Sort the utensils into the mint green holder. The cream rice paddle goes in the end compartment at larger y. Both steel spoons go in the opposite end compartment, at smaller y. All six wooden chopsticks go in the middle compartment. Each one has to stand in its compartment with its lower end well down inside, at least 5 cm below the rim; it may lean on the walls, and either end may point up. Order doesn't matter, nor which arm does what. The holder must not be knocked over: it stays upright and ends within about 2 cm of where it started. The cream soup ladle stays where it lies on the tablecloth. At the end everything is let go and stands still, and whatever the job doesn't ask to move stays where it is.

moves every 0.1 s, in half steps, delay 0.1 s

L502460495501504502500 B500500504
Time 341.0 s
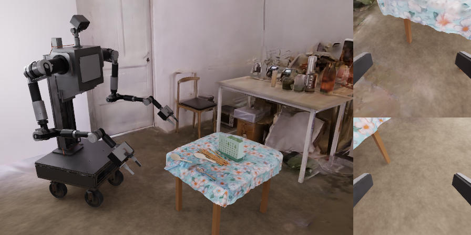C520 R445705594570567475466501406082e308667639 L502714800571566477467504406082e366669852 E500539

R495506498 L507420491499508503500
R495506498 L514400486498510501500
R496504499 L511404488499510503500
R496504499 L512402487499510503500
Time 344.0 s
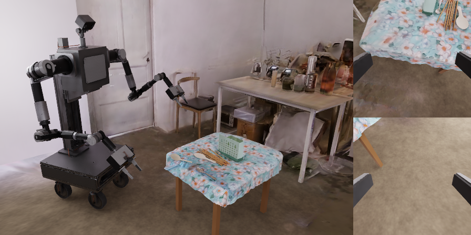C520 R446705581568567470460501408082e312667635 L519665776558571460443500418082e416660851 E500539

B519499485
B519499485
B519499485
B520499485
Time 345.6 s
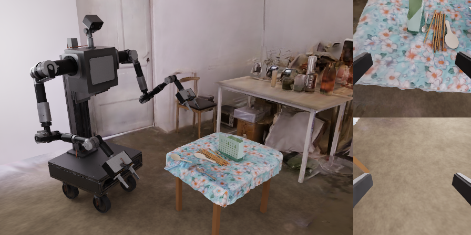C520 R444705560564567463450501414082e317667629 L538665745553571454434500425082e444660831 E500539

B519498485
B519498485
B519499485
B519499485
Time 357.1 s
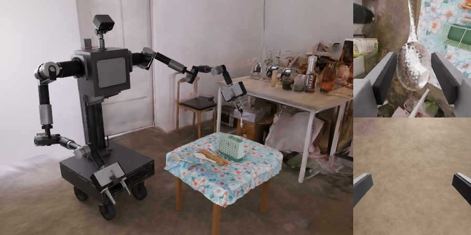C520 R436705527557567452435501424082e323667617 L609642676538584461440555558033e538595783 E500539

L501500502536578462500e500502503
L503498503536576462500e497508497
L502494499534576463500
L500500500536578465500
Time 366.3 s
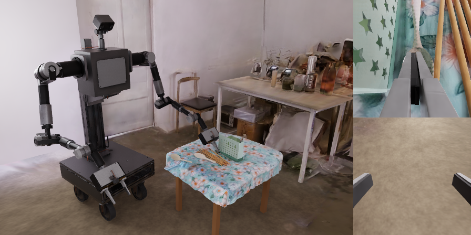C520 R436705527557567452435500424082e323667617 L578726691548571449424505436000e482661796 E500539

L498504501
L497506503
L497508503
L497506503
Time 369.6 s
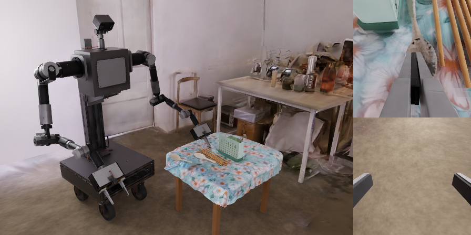C520 R434705526556567452434500424082e322667617 L564724709548571448423505437000e470661816 E500539

L501490489495500504540
L499500493497498505532
L499498493494498505513
L500498494495498504500
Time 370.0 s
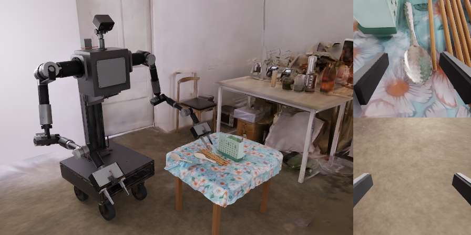C520 R434705526556567452434500424082e322667617 L563722708545571446423501436051e472661816 E500539

hold
hold
hold
hold
L500500500500500500472
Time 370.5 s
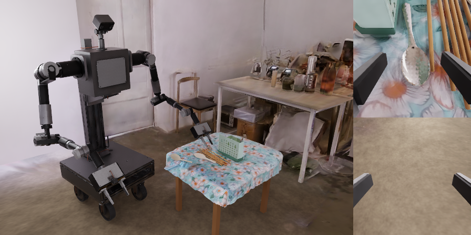C520 R434705526556567452434500424082e322667617 L563722707545571446423499436053e472661816 E500539

L500500500500500500472
L500500500500500500491
hold
hold
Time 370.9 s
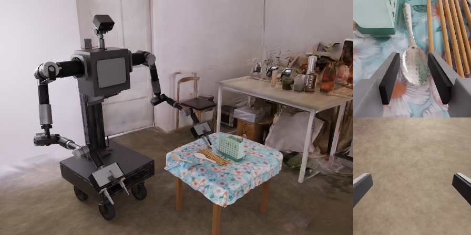C520 R434705526556567452434500424082e322667617 L563722707545571446423499436027e472661816 E500539

hold
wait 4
L500500500500500500506
L500500500500500500506
hold
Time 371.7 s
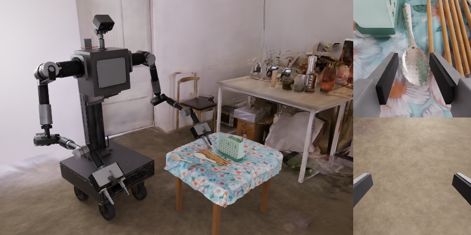C520 R434705526556567452434500424082e322667617 L563722707545571446423499436031e472661816 E500539

hold
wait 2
L503500497500500500495
L505502496500498500495
L506502495
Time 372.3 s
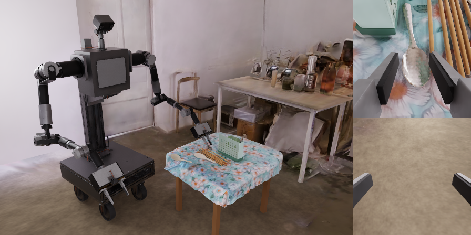C520 R434705526556567452434500424082e322667617 L564722707545571446424499435029e472661816 E500539

L505502493500496500500
L505502493
L505502493498496501500
L506502495
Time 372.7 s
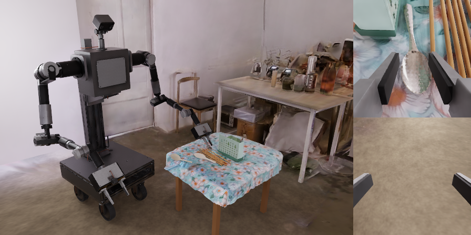C520 R434705526556567452434500424082e322667617 L565723706546571447425499434028e472662813 E500539

L505502493
L505502496500498500500
L505502496
L505502493500496500500
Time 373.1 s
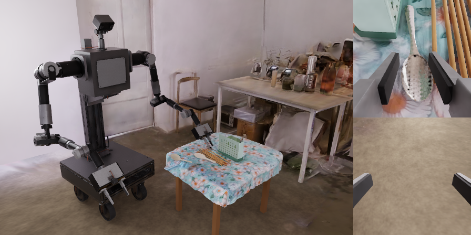C520 R434705526556567452434500424082e322667617 L566723705547571447426499432028e471662811 E500539

L506502495
L505502493500496500500
L506502495
L505502493
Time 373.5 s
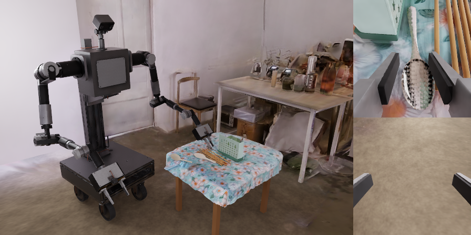C520 R434705526556567452434500424082e322667617 L567724704548571449428499430028e470663808 E500539

L506502495500496500500
L505502493
L503500495
L505500496500498500500
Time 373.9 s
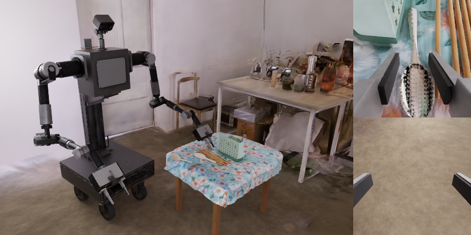C520 R434705526556567452434500424082e322667617 L568724703549571450429499429028e470664806 E500539

L506502495
L505504493500496500500
L506502495
L505502493498496501500
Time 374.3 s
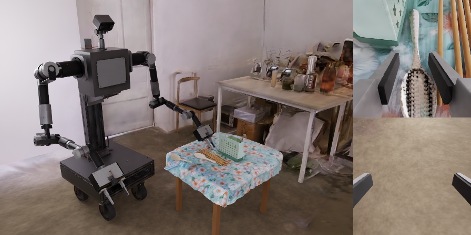C520 R434705526556567452434500424082e322667617 L569724702550571451431499428028e470665804 E500539

L506502495
L505502493500498500500
L506502495500496500500
L503502495
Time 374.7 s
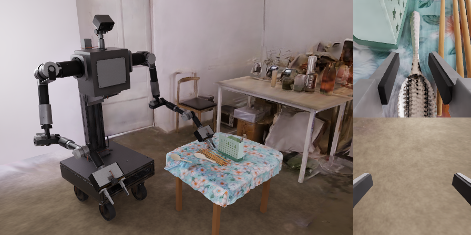C520 R434705526556567452434500424082e322667617 L570725701551571452433499426028e470665801 E500539

L499504498
L497506503
L495506504
L495506504
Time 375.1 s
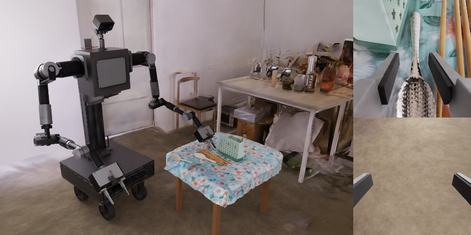C520 R434705526556567452434500424082e322667617 L571725700552571452433498425028e469665800 E500539

L497508503
L497508503
L497506505
L495506504
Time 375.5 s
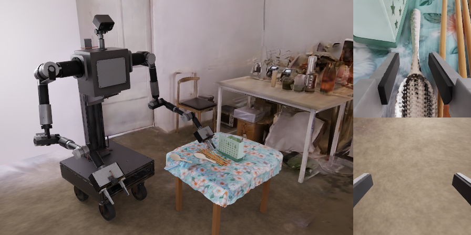C520 R434705526556567452434500424082e322667617 L570726701552571452433498425028e468666800 E500539

L495508504
L495508504
L497506503
L497506503
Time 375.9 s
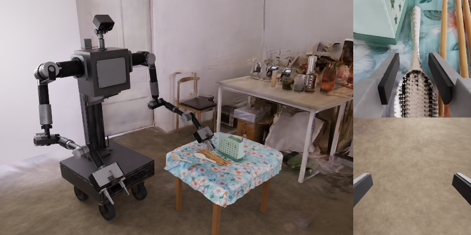C520 R434705526556567452434500424082e322667617 L570727701552570452433498425028e468666801 E500539

L500500500
L500500500
hold
L498500501
